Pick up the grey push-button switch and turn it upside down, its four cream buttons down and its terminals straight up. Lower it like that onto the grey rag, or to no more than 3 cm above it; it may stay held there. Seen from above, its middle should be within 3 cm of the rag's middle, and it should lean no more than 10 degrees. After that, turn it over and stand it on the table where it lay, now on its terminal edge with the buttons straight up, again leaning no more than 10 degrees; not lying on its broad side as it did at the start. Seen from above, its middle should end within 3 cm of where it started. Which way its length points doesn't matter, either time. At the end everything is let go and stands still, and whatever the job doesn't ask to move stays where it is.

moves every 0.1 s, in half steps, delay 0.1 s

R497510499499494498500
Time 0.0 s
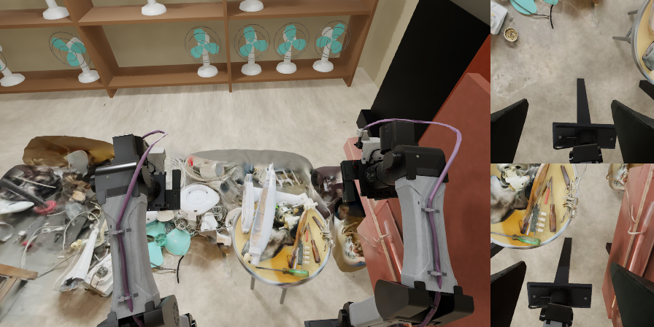C548 R579650350495588548600501507087 L442648342496587549600500506087

R493518498497490497500
R484538495496476495500
R475550496497462491500
R466562488496452489500
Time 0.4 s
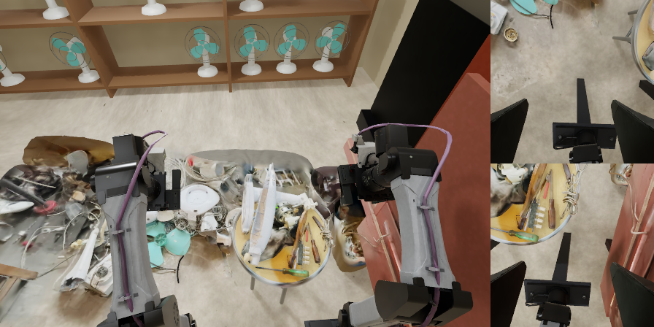C548 R578656349494590542599501512087 L442648342496587549600500506087

R463562485496446489500
R473534488502460493500
R473534490502458493500
R470542493502454493500
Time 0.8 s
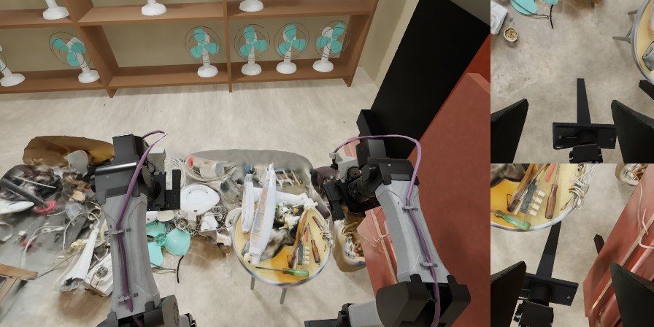C548 R574668347490593534594498533087 L442648342496587549600500506087

R462560488497446491495
R461566490497444491495
R472538493500458494500
R475538494500458494500
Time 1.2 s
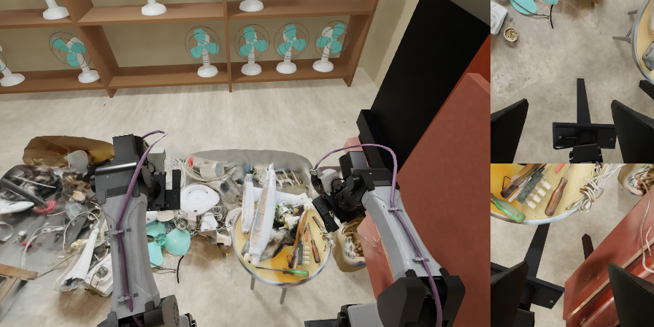C548 R569679345487596526584496554083 L442648342496587549600500506087

R471546495500454494500
R465566491495446491500
R465570491495444491500
R466574493492444490500
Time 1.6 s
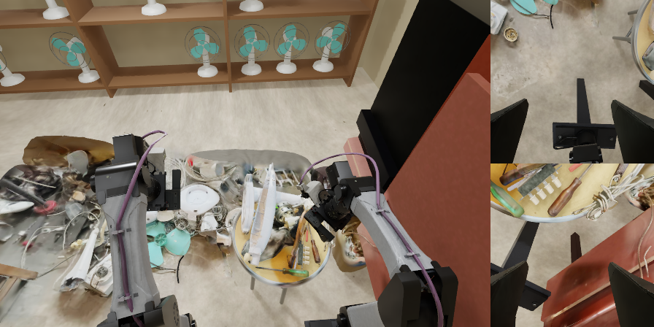C548 R565689343486597520569496572083 L442648342496587549600500506087

R466580493490444489500
R477554495493460492500
R480552496495460491500
R477558500497456491500
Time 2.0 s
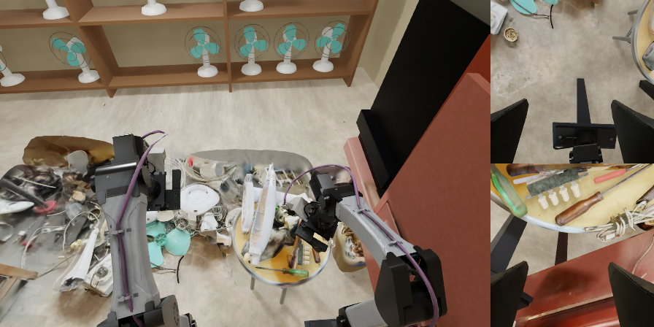C548 R560701341486599510550498587083 L442648342496587549600500506087

R480550498496464493500
R485556494493468492495
R488554502498472494495
R487558498496472495500
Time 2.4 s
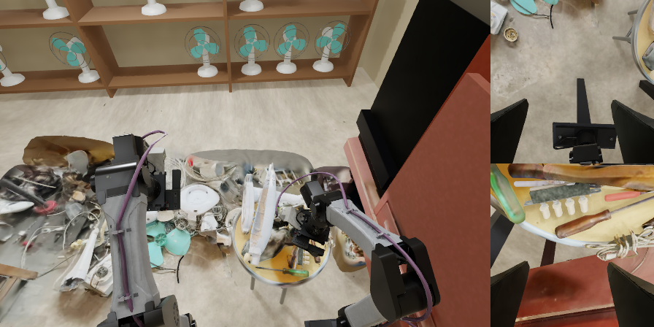C548 R557709341488599505535499594079 L442648342496587549600500506087

R490552497496476495500
R492542501497480497500
R492534501499484496500
R492528501499486496500
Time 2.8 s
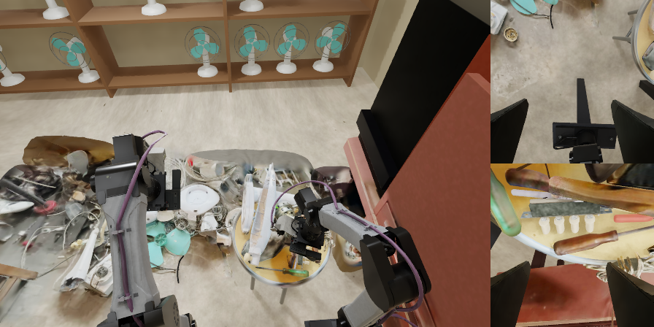C548 R556718340490599502525501597078 L442648342496587549600500506087

R492524501499488498500
R494522502499488498500
R494520502499490498500
R494520502499490498500
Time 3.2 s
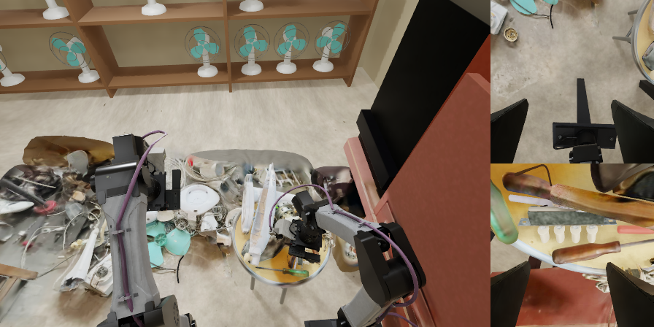C548 R556722340491600500521502598078 L442648342496587549600500506087

R494520502499490498500
R494514502500492500500
R494508502500492500500
R494504502502494499500
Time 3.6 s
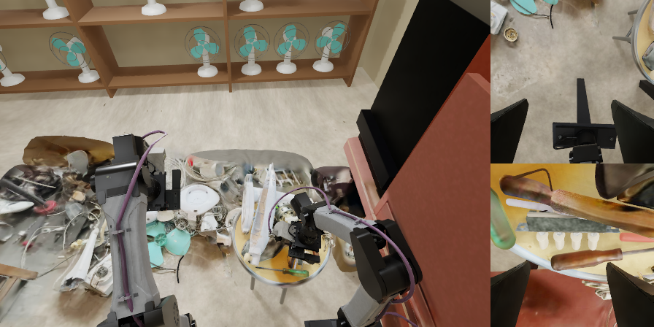C548 R556724340492600499519502598078 L442648342496587549600500506087

R494504502
R494504502
R494502502
R494502502
R496502501
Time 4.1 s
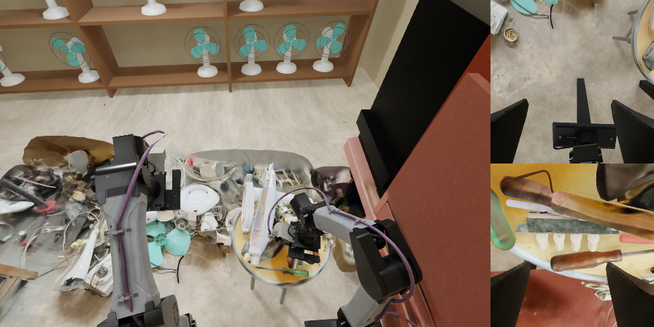C548 R555724340492600500518502598078 L442648342496587549600500506087

hold
R497502503
R497502503
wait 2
R497506499
R497510499
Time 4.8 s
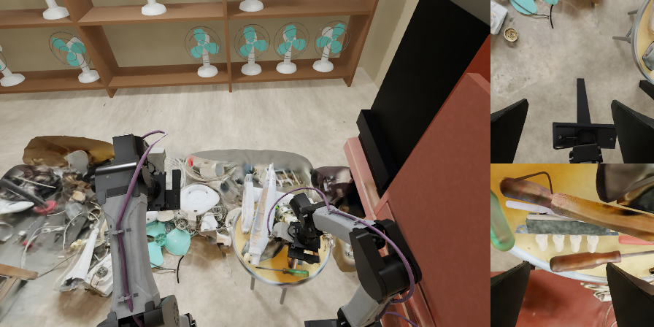C548 R555724341492600500517501598078 L442648342496587549600500506087

R498516494498498501500
R498518494
R498514494
R497512497499498498495
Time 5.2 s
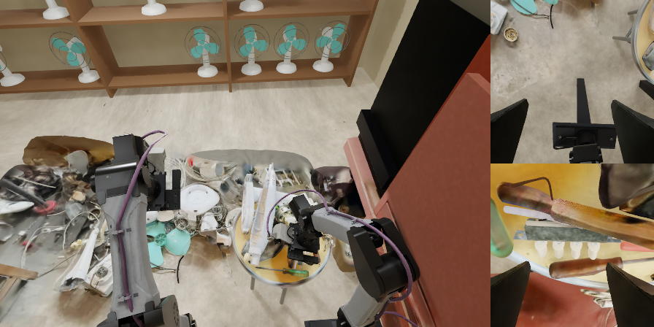C548 R555727340492600500517502599078 L442648342496587549600500506087

R497514497499498496495
R499512496
R501514497498500494500
R502514499499502492500
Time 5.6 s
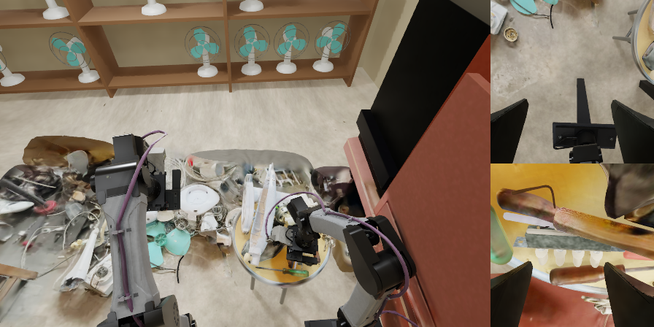C548 R554729340494600499515502599074 L442648342496587549600500506087

R501510497500502494500
R501510497500502494494
R502508499500504494494
R500508500499504496500
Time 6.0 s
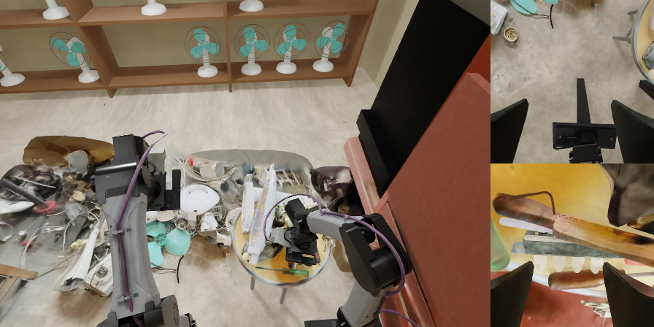C548 R554731340497600499513501599068 L442648342496587549600500506087

hold
hold
hold
hold
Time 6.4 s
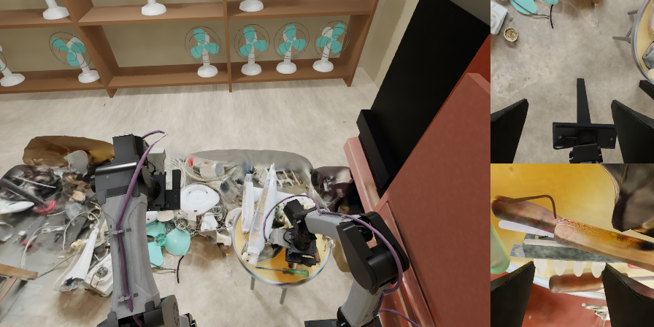C548 R555731340498600498514502599068 L442648342496587549600500506087

hold
hold
hold
hold
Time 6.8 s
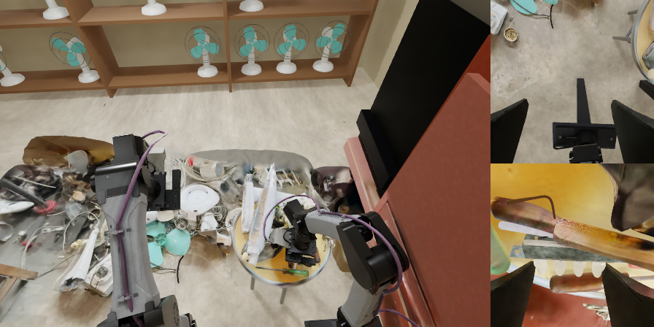C548 R555731339498600498515502599068 L442648342496587549600500506087

hold
R499498503500500500460
R499498503500500500460
R499498503500500500460
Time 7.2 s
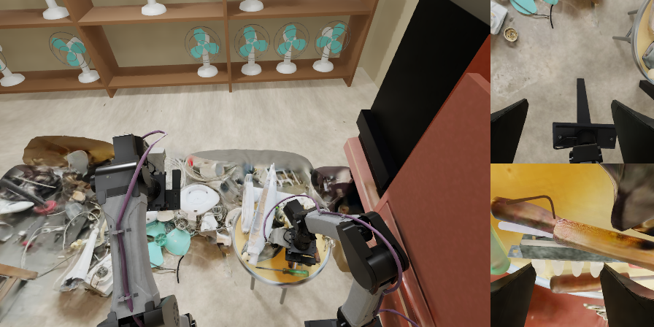C548 R555731339498600498516502599064 L442648342496587549600500506087

R499498503502500499460
R499498503502500499460
hold
hold
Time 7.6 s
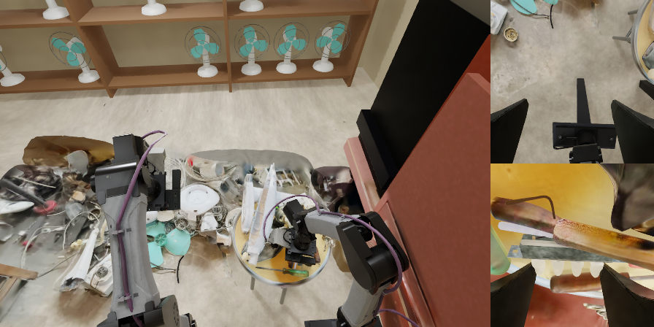C548 R555731339499600498516502599064 L442648342496587549600500506087

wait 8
R503494501501500502490
R504488501
R507470502501498510490
R511450501504500518490
R504430505506500530490
R494422508509498537490
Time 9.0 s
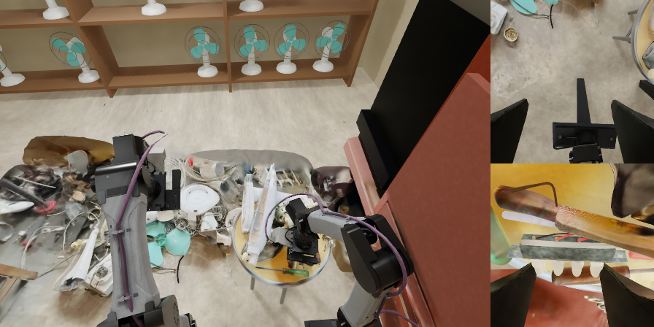C548 R556728339496600499516502599064 L442648342496587549600500506087

R476434510509498545490
R460444514511498551490
R453452510511500556490
R448454507510500560490
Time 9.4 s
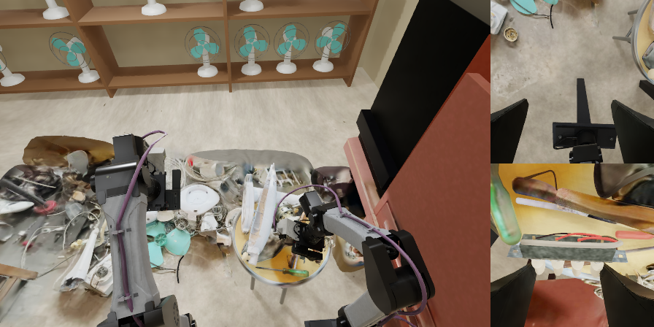C548 R554719340474596504518501598064 L442648342496587549600500506087

R445456506511500562490
R443460501509500563490
R442474492507500563490
R441484489507500563490
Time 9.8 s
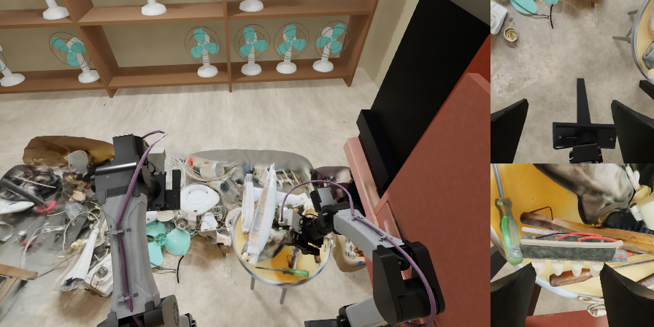C548 R547714344452587512521498598064 L442648342496587549600500506087

R440492485505500564490
R439496483502500563490
R439496483501500563490
R440498480499500564490
